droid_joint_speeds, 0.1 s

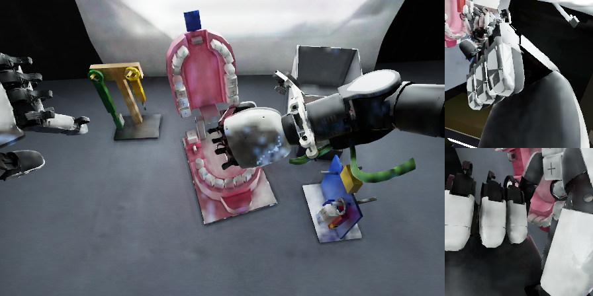R joints -30 -88 97 -93 47 -54, 517 13 62, 34 10 -93, 26 -96 -1, 20, tips 39 95 68, 40 50 74, 25 72 4, 39 72 -9, 54 69 -26. L joints 73 -30 65 26 -82 54, 405 273 206, -1 -39 -92, 34 -87 37, 55, tips 28 -110 71, 31 -32 74, 17 -69 6, 32 -69 -7, 46 -70 -20. Camera 180 42 485, 59 3 -81, -1 -100 -5

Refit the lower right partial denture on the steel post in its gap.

[-0.02, -0.06, 0.09, 0.02, 0.03, -0.02, 1.00, 0.000, 0.000, 0.000, 0.000, 0.000, 0.000, 0.000, 0.000, 0.000, 0.000, 0.000, 0.000, 0.000, 0.000, 0.000, 0.00, 0.00, 0.00, 0.00, 0.00, 0.00, 0.39, 0.000, 0.000, 0.000, 0.000, 0.000, 0.000, 0.000, 0.000, 0.000, 0.000, 0.000, 0.000, 0.000, 0.000, 0.000]
